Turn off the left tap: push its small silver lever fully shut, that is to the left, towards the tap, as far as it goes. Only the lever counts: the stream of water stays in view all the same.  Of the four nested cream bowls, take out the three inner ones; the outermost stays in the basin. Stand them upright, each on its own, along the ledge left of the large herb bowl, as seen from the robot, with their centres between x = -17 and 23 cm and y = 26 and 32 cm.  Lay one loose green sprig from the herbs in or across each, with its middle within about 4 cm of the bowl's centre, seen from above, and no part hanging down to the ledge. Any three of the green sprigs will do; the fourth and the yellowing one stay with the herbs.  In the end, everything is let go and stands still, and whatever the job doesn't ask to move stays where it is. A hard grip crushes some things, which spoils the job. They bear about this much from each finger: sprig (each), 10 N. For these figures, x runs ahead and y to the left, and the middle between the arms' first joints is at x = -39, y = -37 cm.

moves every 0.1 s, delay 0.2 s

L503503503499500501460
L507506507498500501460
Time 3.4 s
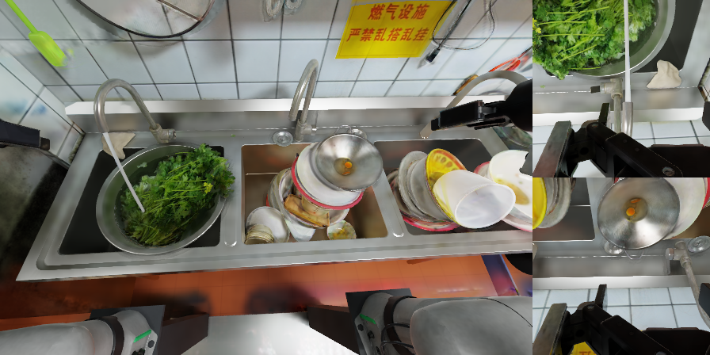C560 R597578325496586551400499494088e596540173 L391582311496589546400498495088e418539164

L515513516496499503460
L524519525495498505460
L523517526495498505460
L525520529494498505460
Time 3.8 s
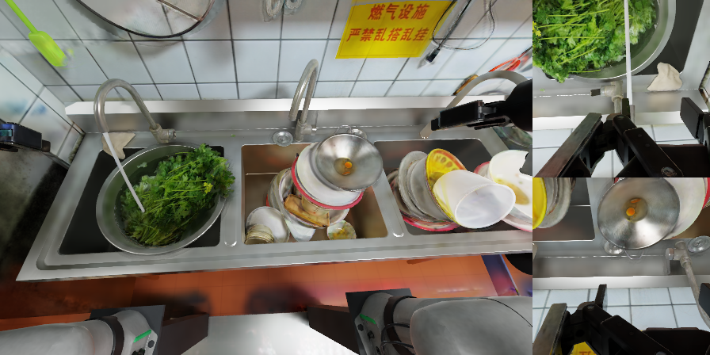C560 R597578325496586551400499494088e596540173 L392584313494590544400496495051e418537166

L525520531494498505472
L527519534494498506489
L521513529495498505500
L522513530495498505500
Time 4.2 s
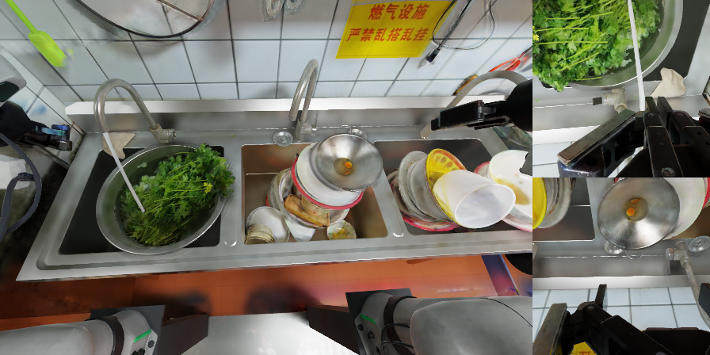C560 R597578325496586551400499494088e596540173 L401592320488592538401490493004e419529176

L521514532494498506500
L523516535494497507500
L517512529495498506496
L516514532495498507514
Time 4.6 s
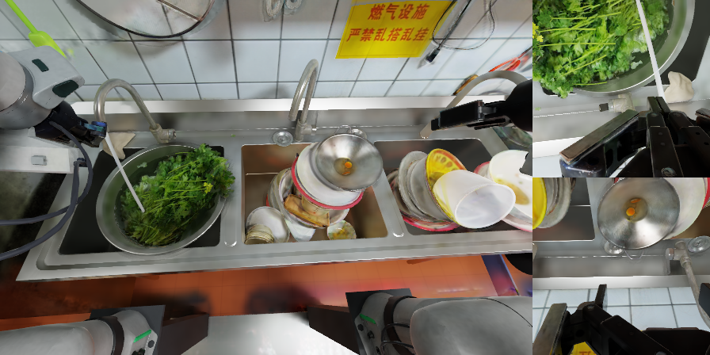C560 R597578325496586551400499494088e596540173 L408597326484593532401486493004e420522186

L516515533495498507500
L519517536494497508500
L515513531496497507490
L516514533495498506486
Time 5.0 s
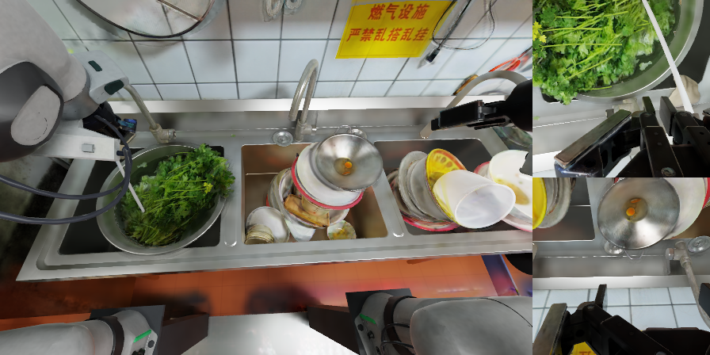C560 R597578325496586551400499494088e596540173 L415603333479594527402480493016e422517198

L516516533494497507487
L519518535493497508500
L515513529494497506500
L515516532494498506500
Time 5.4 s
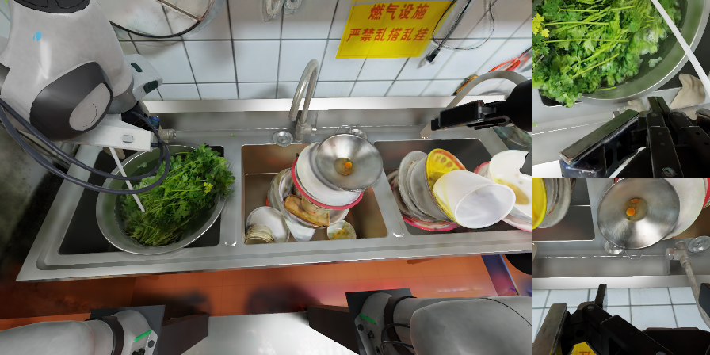C560 R597578325496586551400499494088e596540173 L422610341472594521404473492004e422513214

L512519534494498506496
L511521535493497507514
L511527538494497506500
L509531541495498504505
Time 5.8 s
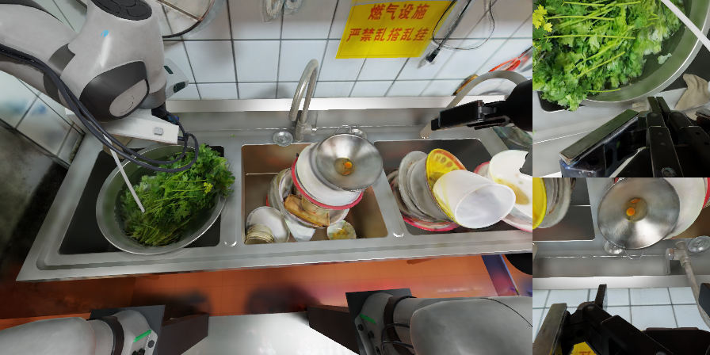C560 R597578325496586551400499494088e596540173 L427615347467593515406468492003e421513228

L506531540496498503492
L501533540497498503488
L498533539497498503500
L497531537497498503500
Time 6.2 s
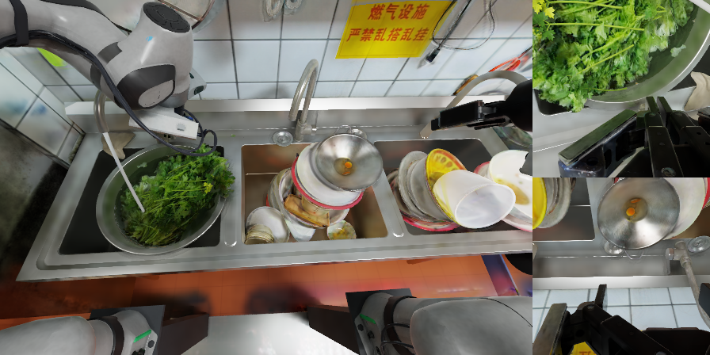C560 R597578325496586551400499494088e596540173 L430626357463592510407463493006e417516248

L497532537497498503500
L496533538498499504500
L496532537498499504500
L496534537498499504500
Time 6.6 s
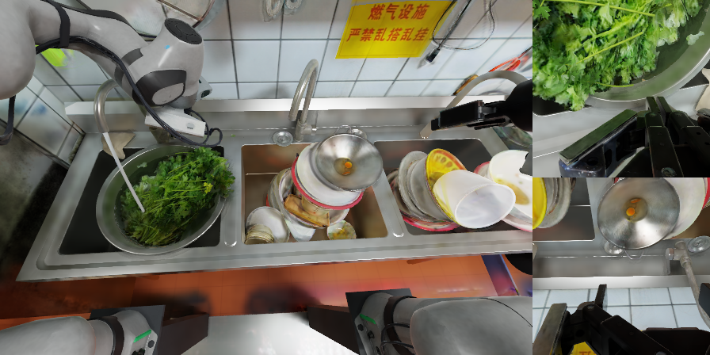C560 R597578325496586551400499494088e596540173 L429636366461592506408462493006e413522264

L495534537498498505500
L494533537498498505500
L493534537498499505500
L491535537499499505500
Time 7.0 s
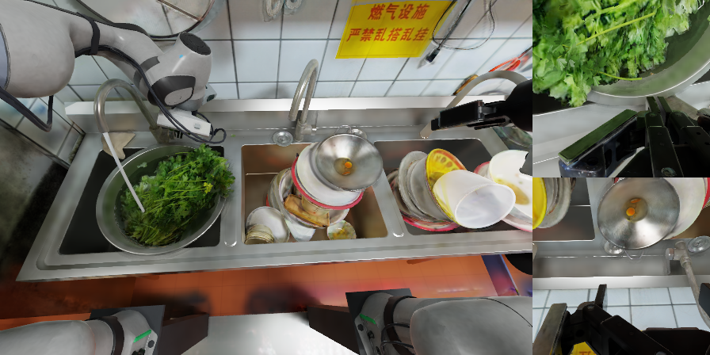C560 R597578325496586551400499494088e596540173 L429646374459591504409460493006e411529275

L492527531499499504500
L487521523500499503500
L483514516501500503500
L478504511501500503500
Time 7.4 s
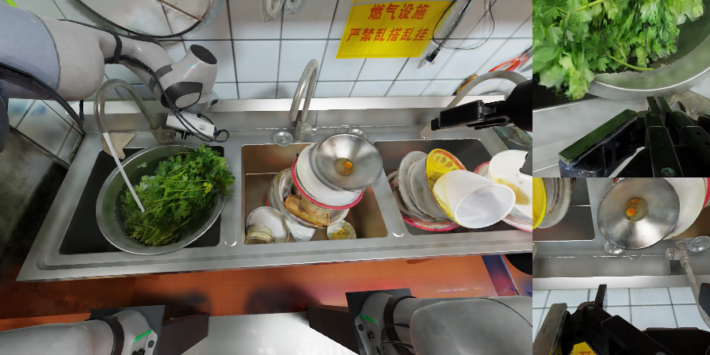C560 R597578325496586551400499494088e596540173 L427657382458591501410458493006e412539285

L476498508502501503500
L477495507502501502500
L478494506502502502500
L480494504502502501500
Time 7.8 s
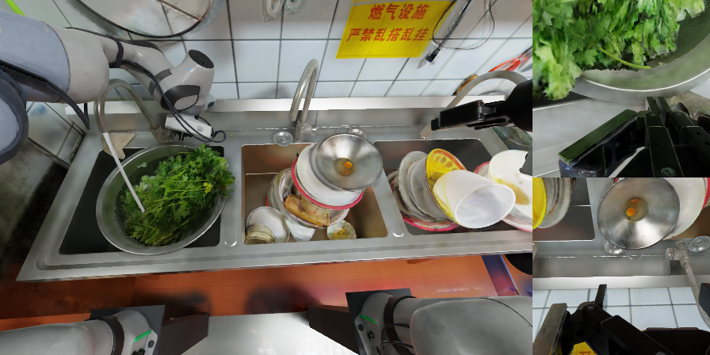C560 R597578325496586551400499494088e596540173 L422661384456590499410457492006e411542288

L483494503501503501500
L483494502501503502494
L482493500501503502514
L481493500501503502500
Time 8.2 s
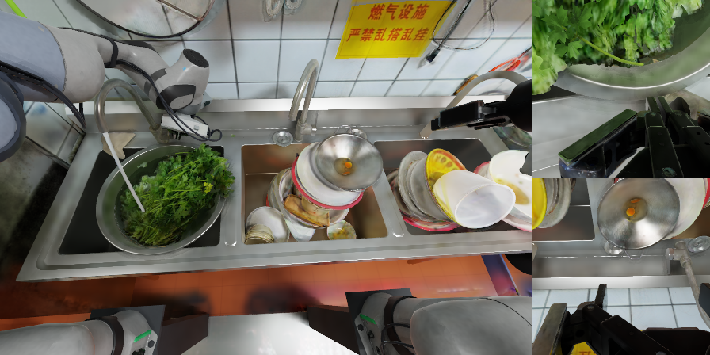C560 R597578325496586551400499494088e596540173 L419661385457590500410457491006e410542288

L481493499501504502507
L481493499501504502494
L482492499501504502488
L487492498501503502500
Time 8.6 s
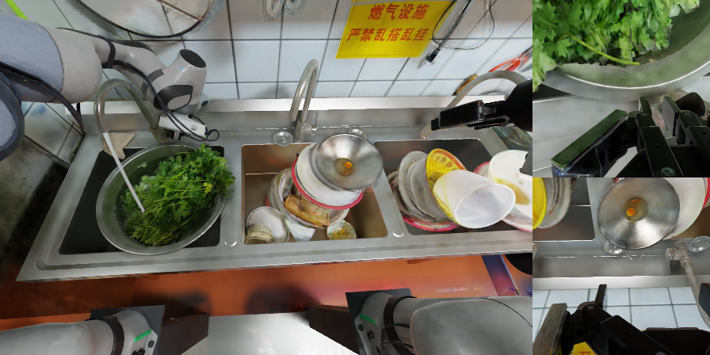C560 R597578325496586551400499494088e596540173 L417661385457590500410457490014e409542288

L489491498501503502500
L489491497500503502500
L489491497500503502500
L489491497500503502500
L490491498501503502500
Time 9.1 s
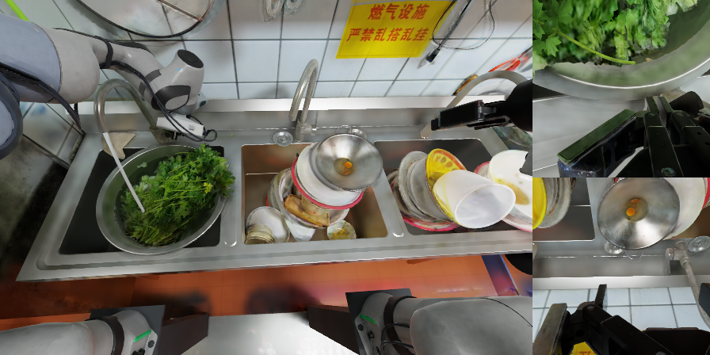C560 R597578325496586551400499494088e596540173 L415662385457590500410457491008e409542288

L491492498
L491494498
L491495498
L491497498
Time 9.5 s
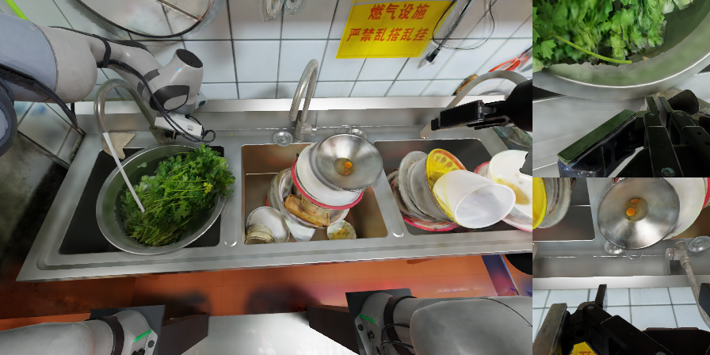C560 R597578325496586551400499494088e596540173 L415660385457590502410457493008e408541287

L491498499
L491499499
L491499499
L491499499
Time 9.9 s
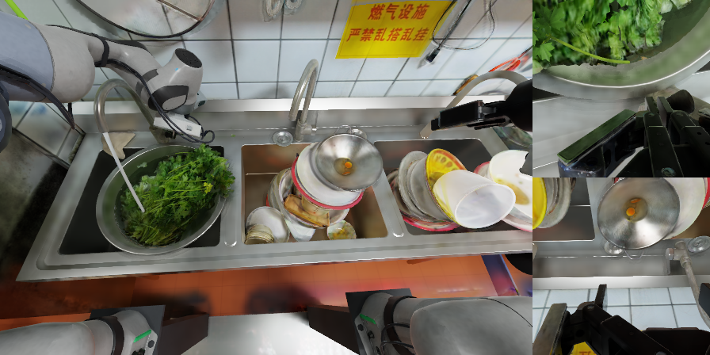C560 R597578325496586551400499494088e596540173 L415660385456590502410457493008e409539286

L503480493
L514461487
L525455479
L536456472
L546464467
L539480472498498498500
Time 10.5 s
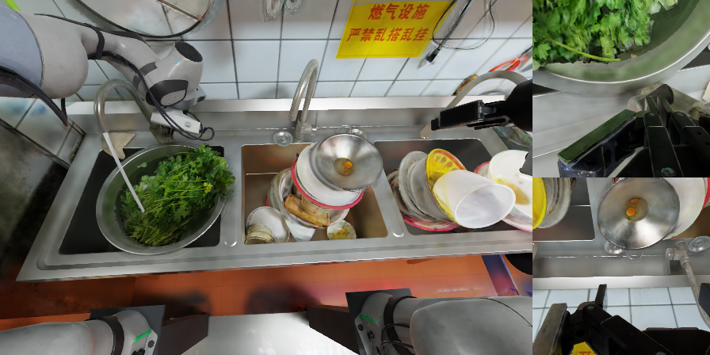C560 R597578325496586551400499494088e596540173 L417650383454589504411454493008e410535281

L541487472498497498500
L542490472498496497500
L548490469498496497500
L542491474498496497500
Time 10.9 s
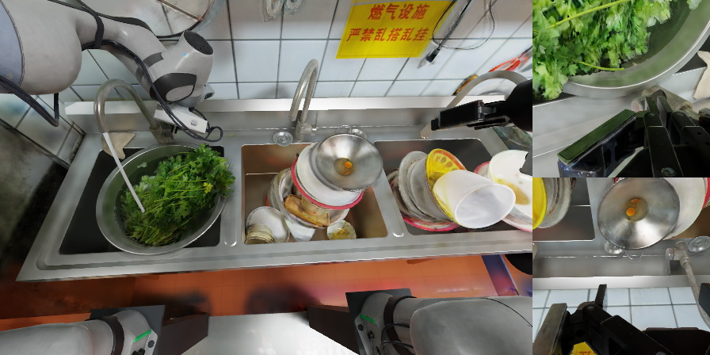C560 R597578325496586551400499494088e596540173 L424643376453588504412453495008e413530276

L544489473499496497500
L545487471499496497500
L548486468499496497500
L541489473499496497500
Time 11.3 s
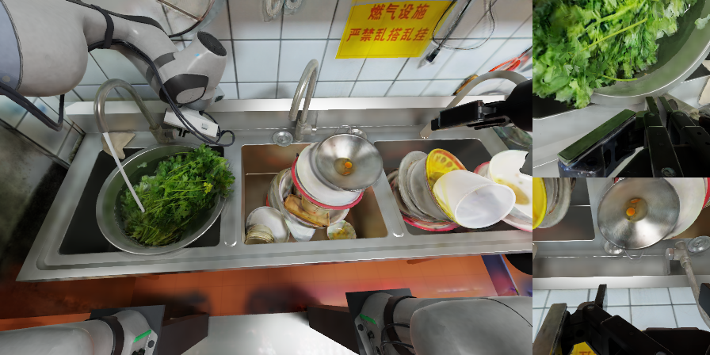C560 R597578325496586551400499494088e596540173 L433640370453588504412453495008e416527272

L542490470499496497500
L544493468499496497500
L548494464499496497500
L551496460496496494500
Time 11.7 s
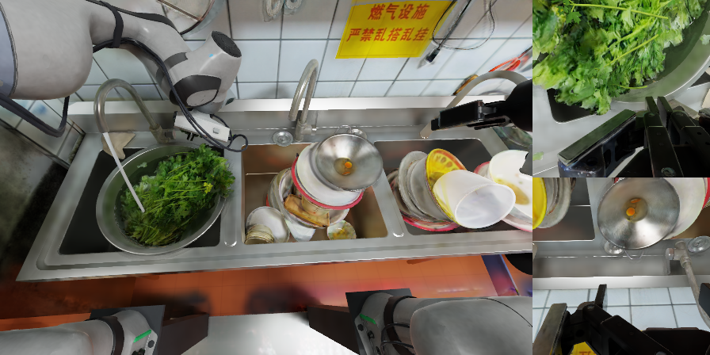C560 R597578325496586551400499494088e596540173 L442637364453588504412453495008e419525268

L552498458494496491500
L550499458493495489500
L537499469494496491500
L536502469494496491500
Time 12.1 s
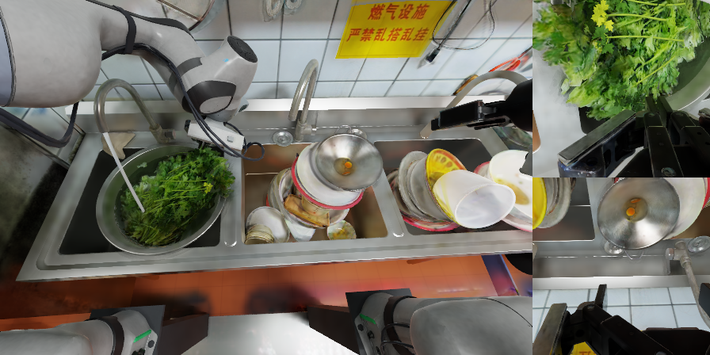C560 R597578325496586551400499494088e596540173 L455637352458591500409458496008e421523265

L539506467493496490500
L545509462492497488500
L540506469494498489500
L541506469494498489500
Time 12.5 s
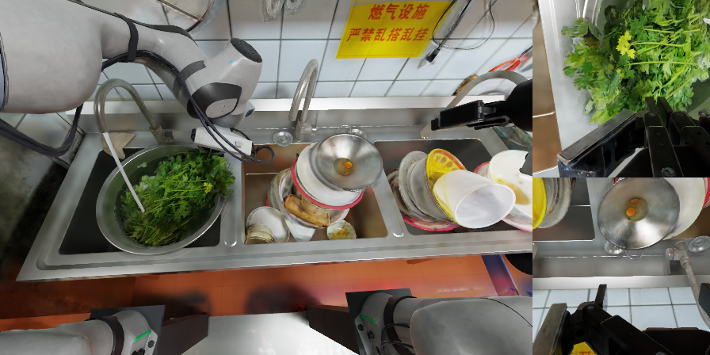C560 R597578325496586551400499494088e596540173 L460638345462592494408462495008e422522263

L542506467493498488500
L546507463492498487500
L540505469494499489500
L541505468494499489500
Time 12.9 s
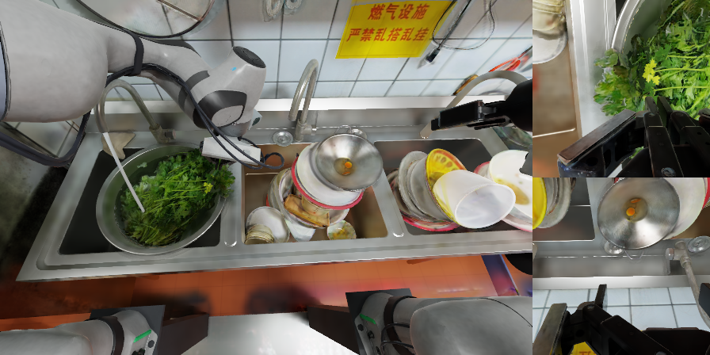C560 R597578325496586551400499494088e596540173 L468641337470595488405469495008e422522262

L543505466493498488500
L547506462492498487500
L540504470494499489500
L541504469494499489500
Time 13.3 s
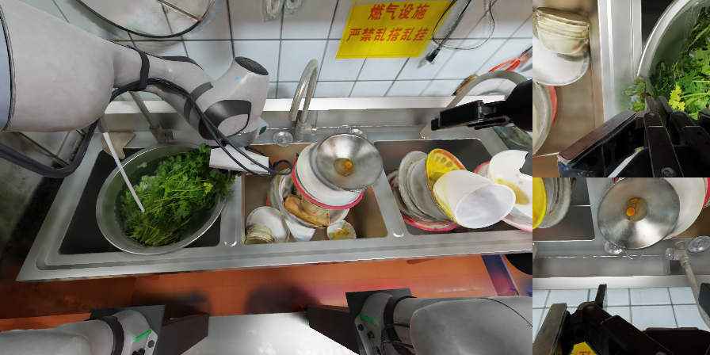C560 R597578325496586551400499494088e596540173 L476645328477596482403476496008e423521261

L543504467493498489500
L547505462492498487500
L541503469494498489500
L541507469493498489500
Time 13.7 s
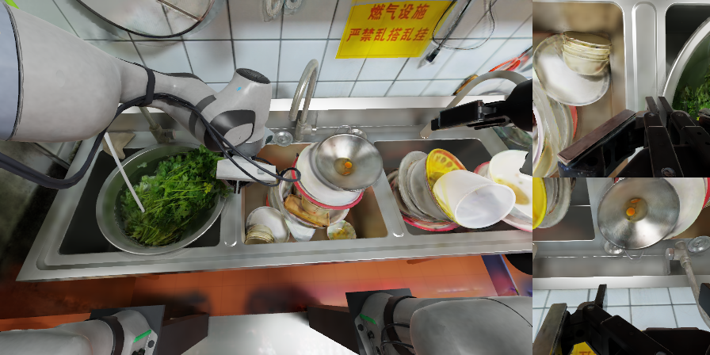C560 R597578325496586551400499494088e596540173 L483648319485596477401484496008e423521260

L541511468492498488500
L544514466491498487500
L541524468493499489500
L539533470495499491500
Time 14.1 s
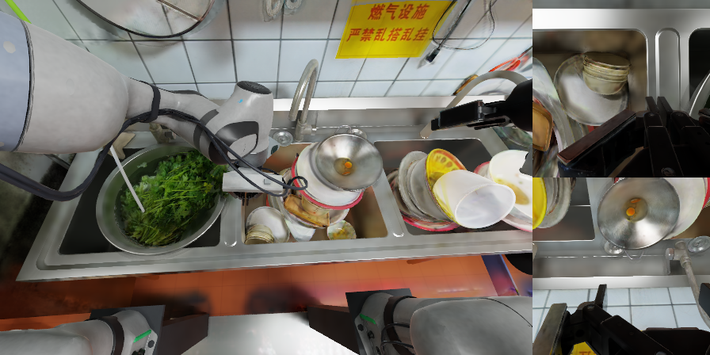C560 R597578325496586551400499494088e596540173 L490651311492596472401491495008e424521260

L537537473495499493500
L533538476495498494500
L528536482496497496500
L524532488497497497500
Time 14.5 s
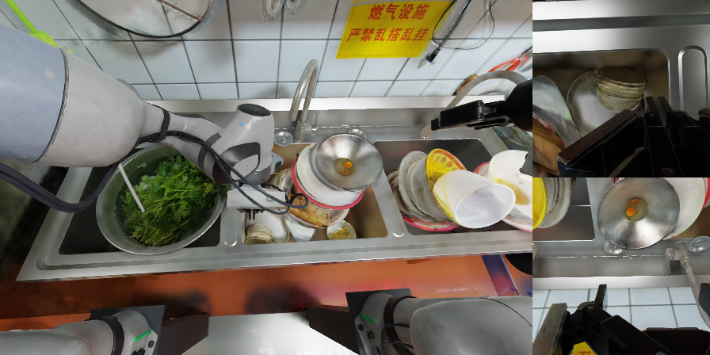C560 R597578325496586551400499494088e596540173 L495660303497595469400496497008e425523263

L521527492498497498500
L520522495499497499500
L519517496499497499500
L518514497
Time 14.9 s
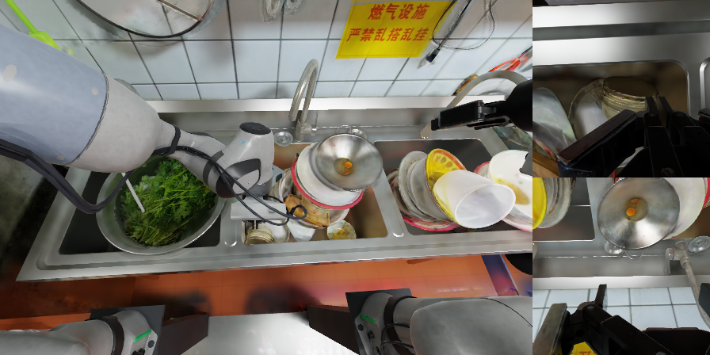C560 R597578325496586551400499494088e596540173 L497670299499594467400498497008e427527269

L518512497
L517511498
L517511498
L517510498
